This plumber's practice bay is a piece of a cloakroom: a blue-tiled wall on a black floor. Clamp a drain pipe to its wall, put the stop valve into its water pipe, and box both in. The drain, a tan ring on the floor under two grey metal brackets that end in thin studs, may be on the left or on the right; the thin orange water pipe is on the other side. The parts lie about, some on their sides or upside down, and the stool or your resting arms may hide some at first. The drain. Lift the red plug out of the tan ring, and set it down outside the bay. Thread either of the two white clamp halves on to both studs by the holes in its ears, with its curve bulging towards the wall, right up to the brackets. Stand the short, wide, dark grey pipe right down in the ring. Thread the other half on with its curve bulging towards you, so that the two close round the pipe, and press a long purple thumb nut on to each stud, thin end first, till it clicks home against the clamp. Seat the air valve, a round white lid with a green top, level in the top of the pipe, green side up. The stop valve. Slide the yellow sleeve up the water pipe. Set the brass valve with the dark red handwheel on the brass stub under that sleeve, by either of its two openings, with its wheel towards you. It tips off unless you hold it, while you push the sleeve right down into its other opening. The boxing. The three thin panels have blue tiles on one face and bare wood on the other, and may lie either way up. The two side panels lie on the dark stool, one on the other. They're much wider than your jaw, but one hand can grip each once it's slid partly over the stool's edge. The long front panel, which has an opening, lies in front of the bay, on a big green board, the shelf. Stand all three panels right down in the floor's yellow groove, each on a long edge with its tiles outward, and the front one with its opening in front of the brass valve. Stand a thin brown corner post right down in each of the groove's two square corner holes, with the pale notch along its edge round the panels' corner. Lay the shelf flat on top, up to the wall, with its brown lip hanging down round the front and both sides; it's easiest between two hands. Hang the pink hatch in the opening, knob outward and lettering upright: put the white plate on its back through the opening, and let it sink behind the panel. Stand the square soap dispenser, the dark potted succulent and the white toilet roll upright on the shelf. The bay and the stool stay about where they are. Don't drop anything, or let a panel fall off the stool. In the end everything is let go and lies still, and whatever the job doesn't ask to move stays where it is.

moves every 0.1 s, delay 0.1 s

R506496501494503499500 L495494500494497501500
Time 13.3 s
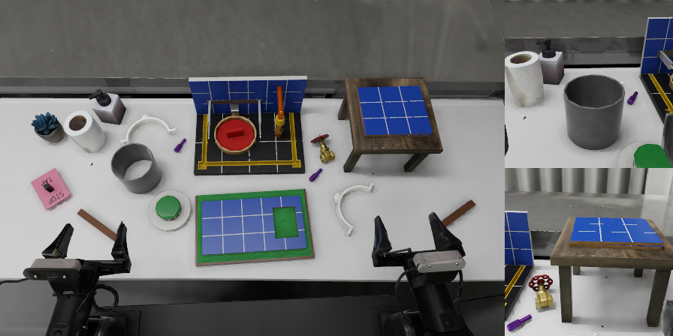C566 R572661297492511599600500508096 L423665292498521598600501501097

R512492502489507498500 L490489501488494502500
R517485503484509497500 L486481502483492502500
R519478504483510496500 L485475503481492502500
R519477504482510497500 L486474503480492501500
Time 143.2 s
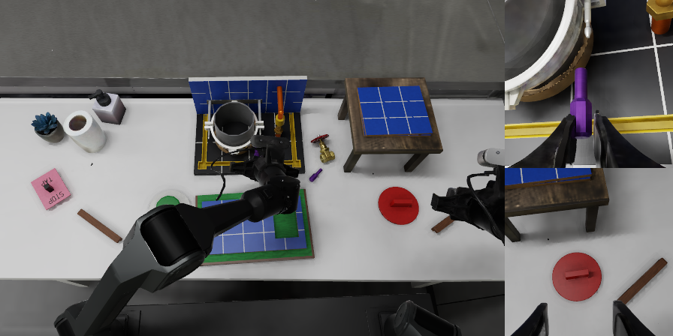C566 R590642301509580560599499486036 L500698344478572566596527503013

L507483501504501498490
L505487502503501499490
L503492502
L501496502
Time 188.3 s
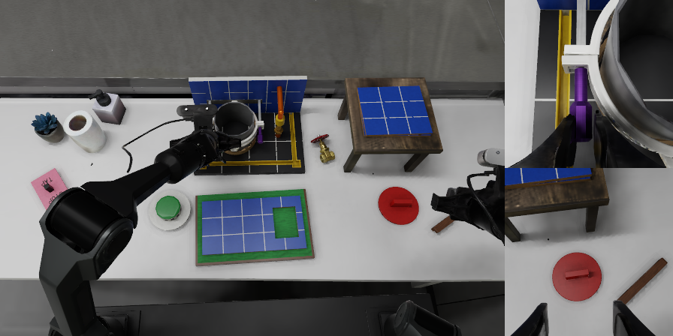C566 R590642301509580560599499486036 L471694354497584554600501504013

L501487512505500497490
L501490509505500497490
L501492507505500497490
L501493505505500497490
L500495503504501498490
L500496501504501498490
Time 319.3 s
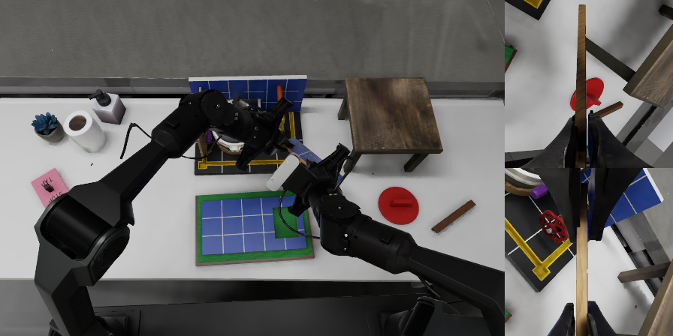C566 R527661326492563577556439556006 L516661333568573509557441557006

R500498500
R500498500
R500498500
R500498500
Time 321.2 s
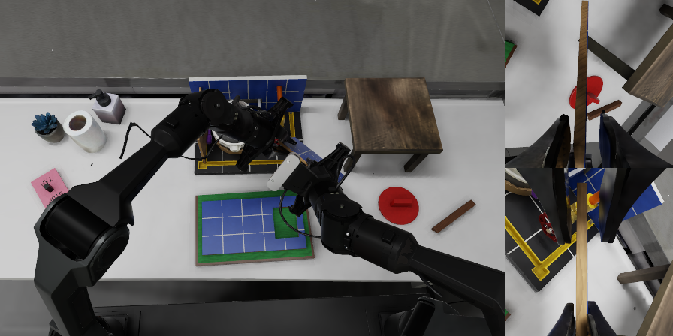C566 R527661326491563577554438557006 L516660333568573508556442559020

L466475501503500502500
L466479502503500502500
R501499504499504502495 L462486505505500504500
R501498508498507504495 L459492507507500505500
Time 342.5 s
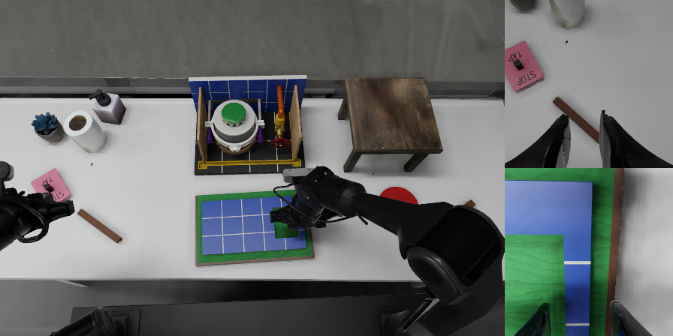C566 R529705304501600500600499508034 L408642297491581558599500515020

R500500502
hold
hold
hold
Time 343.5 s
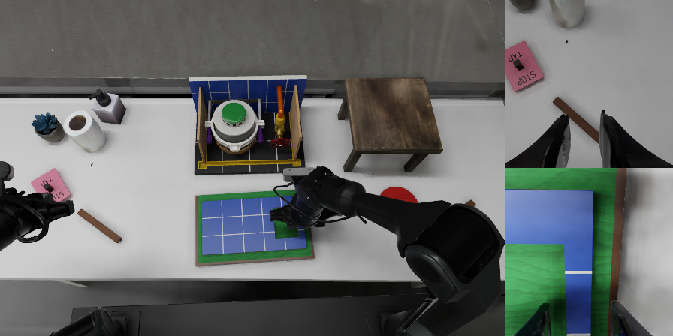C566 R529706305500600501600500507034 L408642297491581558599500515020

R499503499
hold
hold
hold
R499501500500500499466
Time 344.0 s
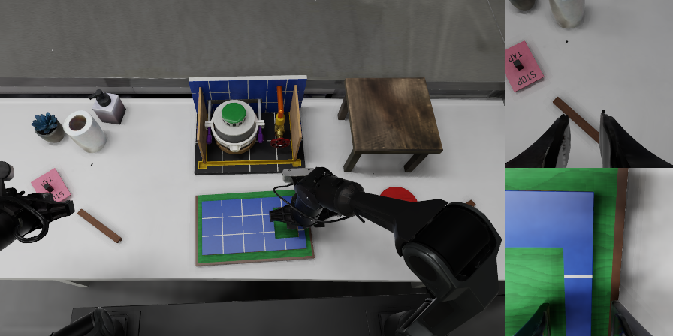C566 R529707305500600501600500507034 L408642297491581558599500515020

R499501500500500499466
R501501499500500499480
R501501499500500499486
R501501499500500499486
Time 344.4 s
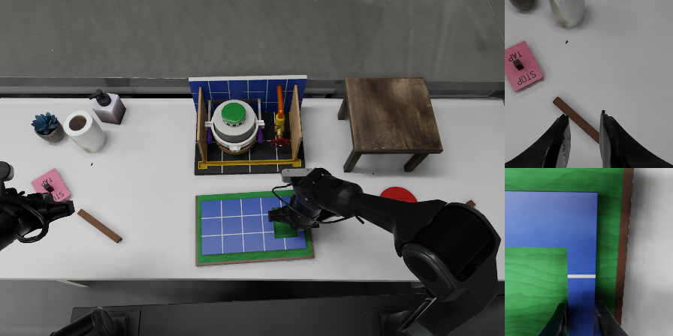C566 R528707305500600502600500507014 L408642297491581558599500515020

R501501499499500499486
hold
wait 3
R500490500
R500479500
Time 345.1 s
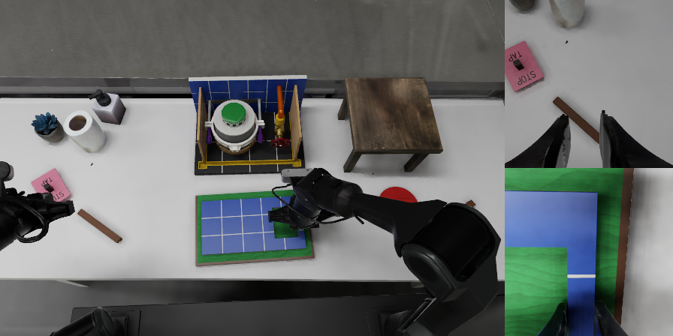C566 R528707305500600502600500507014 L408642297491581558599500515020

R505472507506500503490
R508466513513500507490
R510466520519499511490
R511469523523499512490
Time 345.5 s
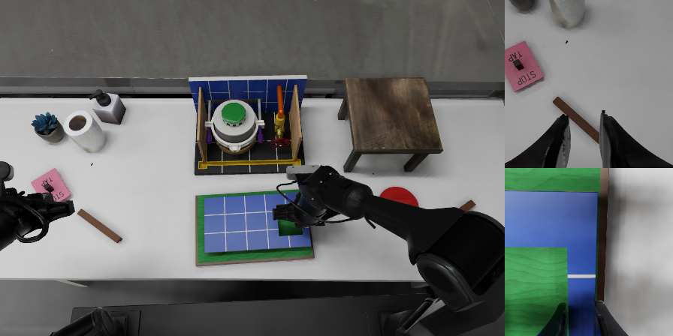C566 R531701306499600507600500507014 L408642297491581558599500515020

R510470524525498513490
R509469524527498513490
R508467523528497513490
R507465523528497513490
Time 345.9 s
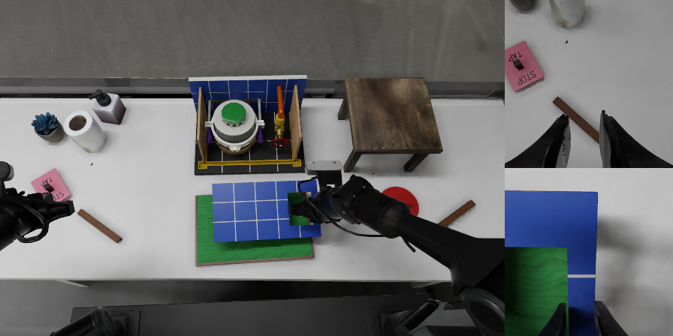C566 R536695311488595528599509509014 L408642297491581558599500515020

R505466521529496513490
R504467520529496513490
R502477516530496514490 L510500509500506498506
R499484514530496515490 L521501517499512496506
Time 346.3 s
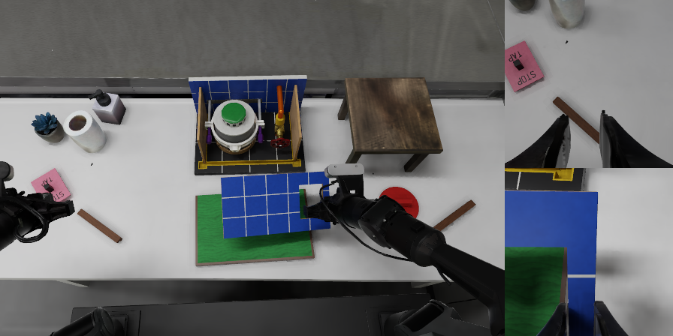C566 R541689314478584549597516516014 L408642298491581558599500514021

R494483513529496516490 L531502524499518494500
R490477515529496515490 L536500528500520494500
R490473518526498513490 L529498522500515495500
R484462523526497513490 L531498521500515495500
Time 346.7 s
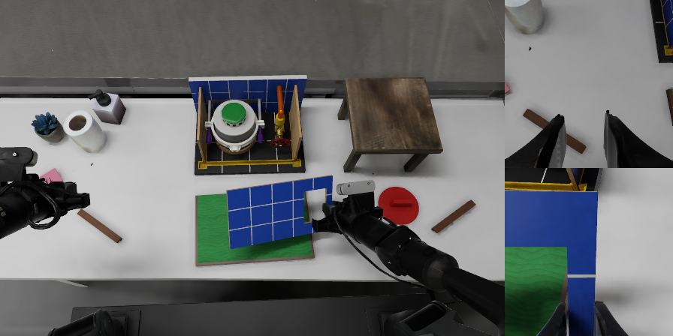C566 R542691313466570563594523526014 L417644304506583556600495496025

R477454526526496513490 L535500520500516494500
R477454525524497512490 L533499518501515495500
R476451524524497512490 L535500516500515494500
R476448524525497512490 L539499515500516494500
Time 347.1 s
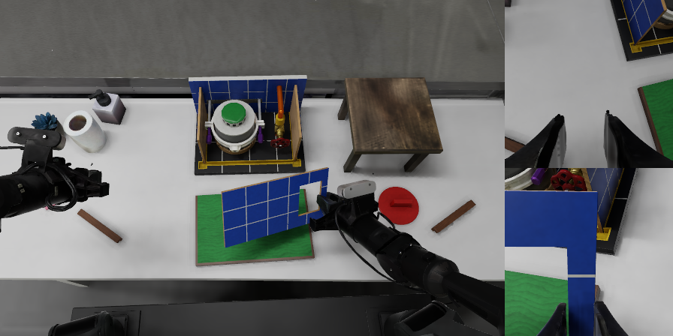C566 R537684316458555572591525534014 L426646311519584551598490480025

R477449523524497512490 L537498513500515494500
R477445523525497512490 L540499511500515494500
R476441522526497512490 L543499510500516493500
R477441521526498512490 L542499508500515493500
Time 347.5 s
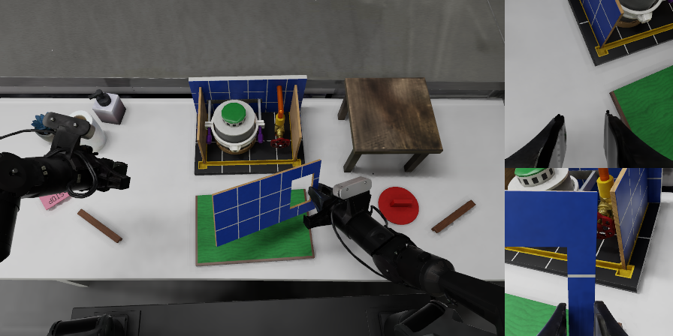C566 R531677319451542576587524543014 L437648316531583545592485465025

R477460521522498507490 L544499505500515493500
R477479521518498503490 L546499503499515493500
R477491520515498499490 L547498502499515493500
R480498517513499497490 L547498499499515493500
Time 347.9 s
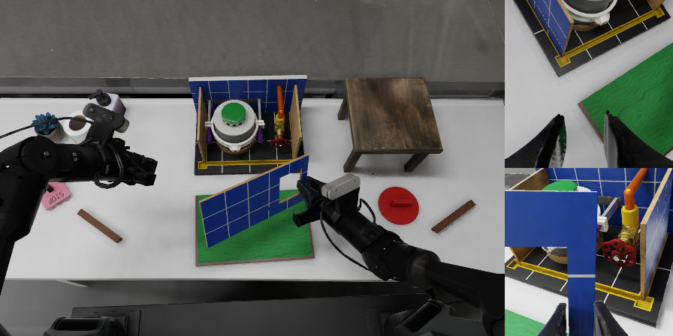C566 R525676321447535577585518550014 L450651319542583537584479451025

R483503515511499496490 L547498497499515493500
R485508515510500495490 L547498495499515493500
R488496515511501499490 L534495494499511494500
R490481516512501504490 L535495492499511493500
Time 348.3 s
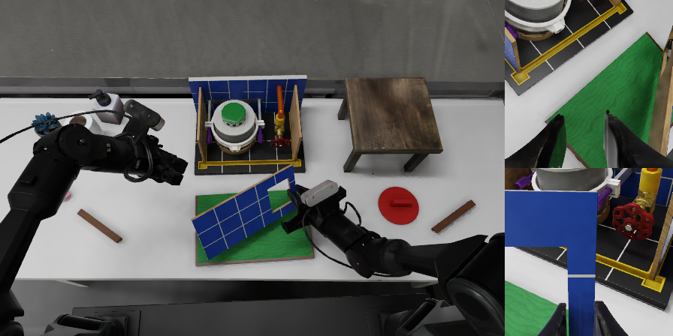C566 R521688321449544574584507554014 L464654320550582528575474439025

R492470517513502508490 L539496489499512493500
R492467517513502509490 L543496488499514492500
R492468517513502509490 L534493489499511493500
R493468516512502509490 L529492489499509494500
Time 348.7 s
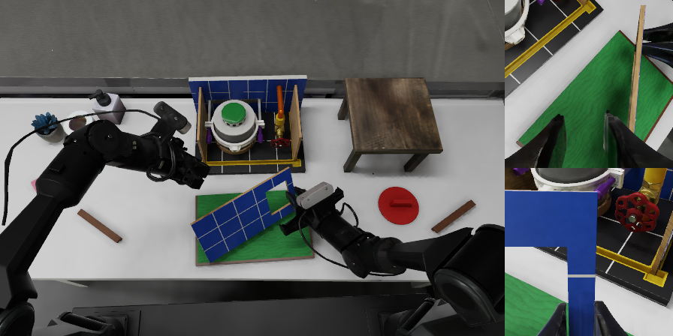C566 R521689321449544574584504555014 L474657319556580519566470431025

R494472514511502508490 L526491488499508494500
R497479509508502506490 L525490487499507494500
R498485506506501504490 L522489487499507494500
R499491503503501502490 L519488488500506494500
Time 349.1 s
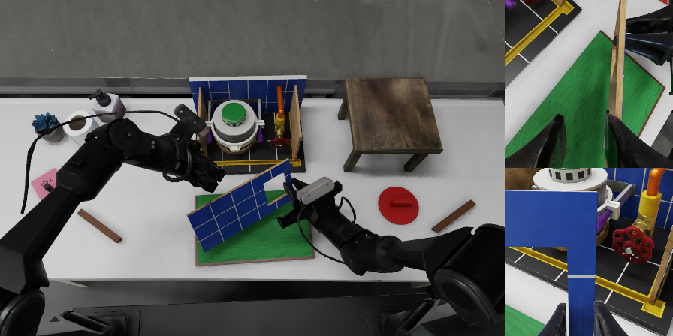C566 R519684325448536578584505554014 L481659318559580514561468427025

R499494501 L516487489500505494500
R500496501 L514486489500505495500
R500497500 L514486489499505495500
L514486489499505495500
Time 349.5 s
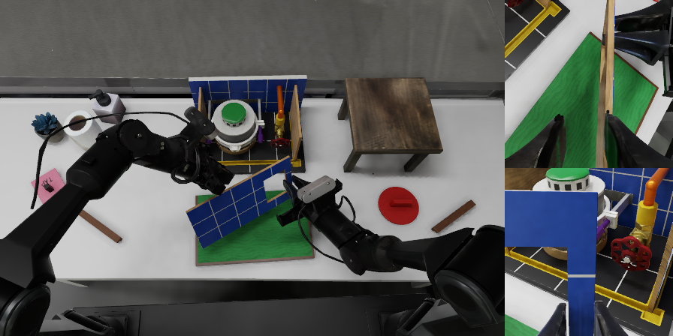C566 R519682325448534579585505553014 L485660317560579511558467425025

L513486488499505495500
L510485488499504495500
L508484489500503495500
L506483490500502495500
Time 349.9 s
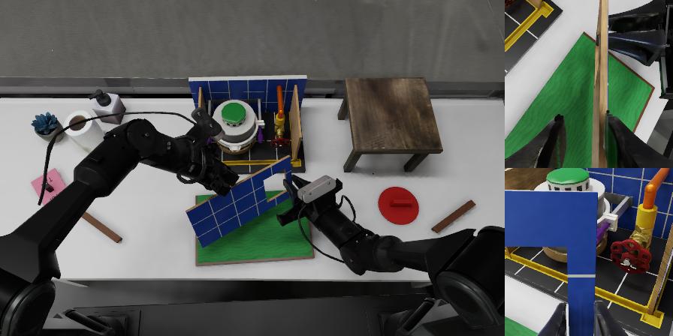C566 R519682325448533579585506553014 L487661317560579509556466424025

L505483490500502495500
L505484490500502495500
L505484490500502495500
L504485491500502496500
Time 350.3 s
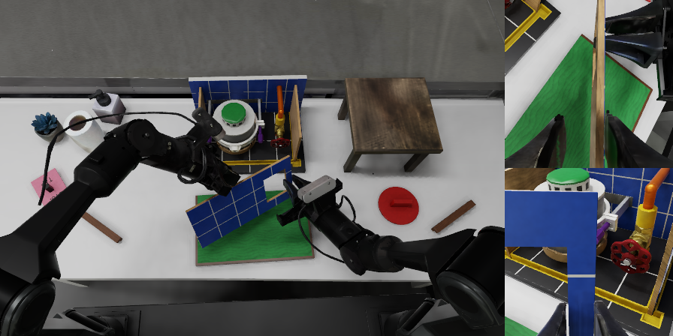C566 R519682325448533579585505553014 L488660317562578510555466424025

L502490492499502497500
L501495494
L500498497
hold
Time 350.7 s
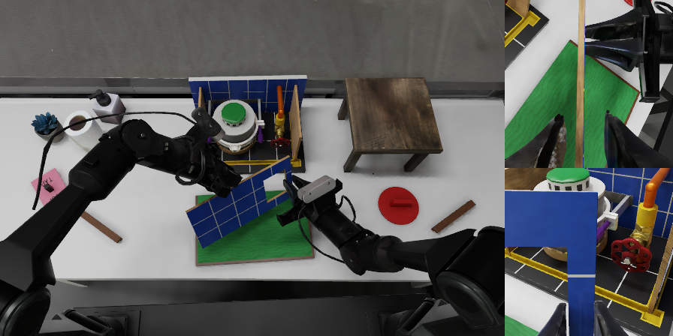C566 R519682325448534579585505553014 L489657315564576508553464423025

hold
hold
L507509503
L514517504
L517522505
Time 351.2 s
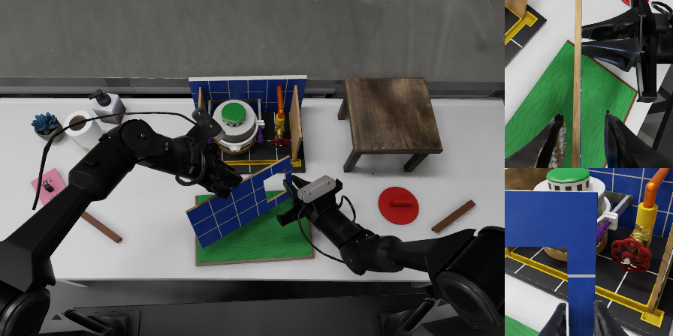C566 R519682325448534579585505553014 L490658315565576508552464423025

L514520505
L511518505
L510516504
L509515503
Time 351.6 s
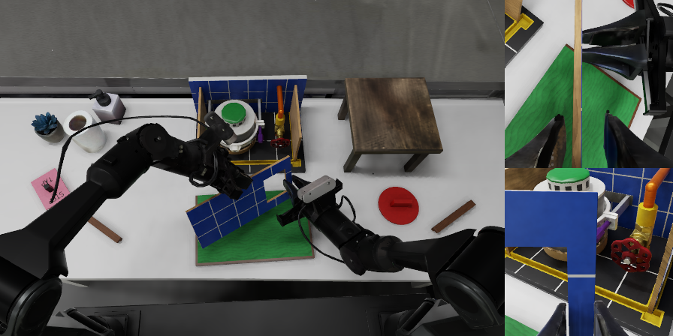C566 R519682325448534579585505553014 L494662316565576508552463423025

L508514502500500500500
L506511502
L506511502
L506511501
